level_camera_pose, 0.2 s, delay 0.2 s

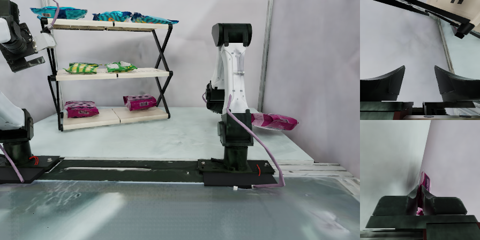R 297 273 964, 82 41 40, 35 -91 20, 8. L -578 19 860, -33 27 90, 41 91 -12, 84. Camera 324, 0 28 96, 100 0 0
R574568491582541540535409520008 L356505465467527590541591488084

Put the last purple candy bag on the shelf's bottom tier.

R566556492583531546528405514000
